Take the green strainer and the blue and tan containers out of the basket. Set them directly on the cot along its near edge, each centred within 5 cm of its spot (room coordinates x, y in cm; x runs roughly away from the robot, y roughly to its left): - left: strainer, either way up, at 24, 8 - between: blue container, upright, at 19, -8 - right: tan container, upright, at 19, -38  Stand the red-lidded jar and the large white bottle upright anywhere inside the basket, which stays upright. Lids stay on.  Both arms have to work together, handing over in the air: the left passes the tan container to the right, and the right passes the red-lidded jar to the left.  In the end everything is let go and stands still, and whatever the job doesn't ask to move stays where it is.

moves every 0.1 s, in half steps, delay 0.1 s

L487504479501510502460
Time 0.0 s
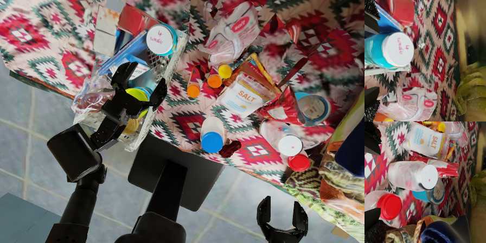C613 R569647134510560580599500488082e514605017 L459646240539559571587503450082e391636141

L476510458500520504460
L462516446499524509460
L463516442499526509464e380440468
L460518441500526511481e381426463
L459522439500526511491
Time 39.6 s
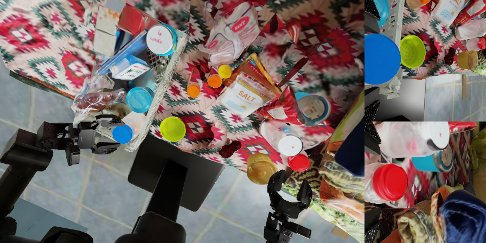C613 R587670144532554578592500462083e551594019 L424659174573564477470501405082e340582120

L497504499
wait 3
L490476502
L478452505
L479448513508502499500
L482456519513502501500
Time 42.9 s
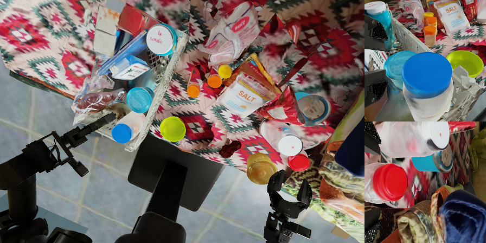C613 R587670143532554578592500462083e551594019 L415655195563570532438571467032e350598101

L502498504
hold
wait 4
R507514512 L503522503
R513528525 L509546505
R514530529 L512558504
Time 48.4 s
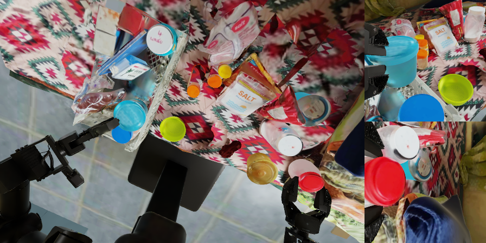C613 R588650151518554582598501478072e556588020 L428638197570566528439575475015e347596108

R492484482497466499490 L570496475503512497490
R490486482497464497490 L570498475502512495490
R482486484498464496490 L571498477500510496490
R476488484499466498490e507486501 L571500477501510497490
R466490486498470501490 L571502472503512497490
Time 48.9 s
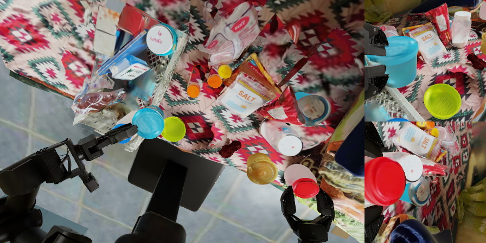C613 R581645148490554584599500512072e558581019 L444638192573564523439577481015e347598113

R459490491498476501490 L569504469502512495490
R448492496500480500490 L566508466502512495490
R437492500500482500490 L563514463500510496490e500504526
R432494503500482500490 L557522459500508496490e501504519
R428494504498480501490 L553526456500508496490
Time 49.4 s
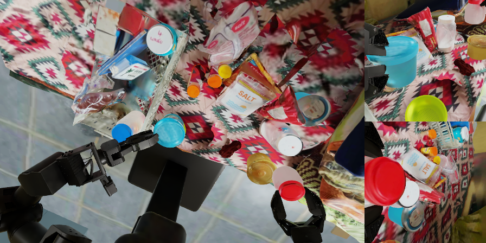C613 R569642147474554580595499532072e559579019 L460641184577561517440579487015e347601119

R426496509498476501490 L548532454500508494490
R429498512500474500490 L545532453500508494490
R431500516498470501490 L543536452500506494490
R430502519498466501490 L542534454500504494490
R434500523500464500490 L541536453500504496490
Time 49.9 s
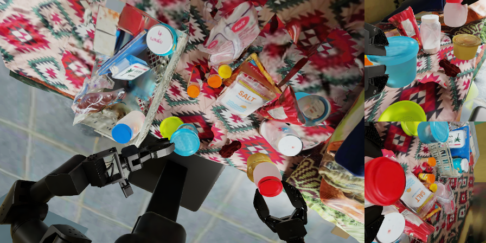C613 R550641150455554571584500554072e566578024 L472650172581557513443582492015e350605119

R438504522500464500490 L542536454500506496490
R442504522500466500490 L542536454500506494490
R446504521498470501490 L542536454500504494490
R462502514498478501490e535498548 L536540450
R475502508500486500490e523500534 L531542450500500494490
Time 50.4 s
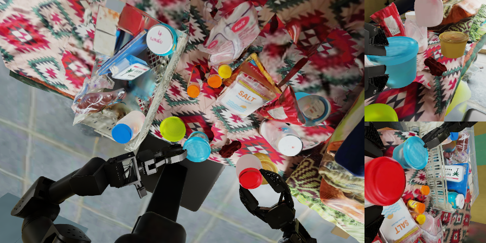C613 R534640155435554553563500578072e580576039 L482661160584554510446584495015e355612113

R492504506 L518546451500494494490
R499504503 L507548449498490496490
R503504501 L502532464497492497490
L499526472497492497490e502490473
L497526477499492498490e502490473
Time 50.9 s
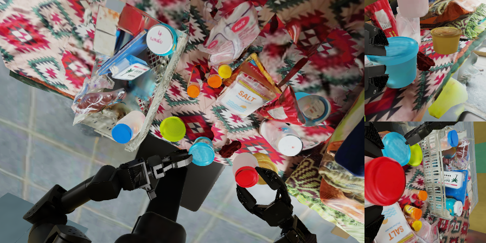C613 R532641156434554552561499579072e582576042 L485669151585550515450586492015e359613103

L498528470497494499490
L500520478497494499490
L498514486
L499512492500496500490
L498514496
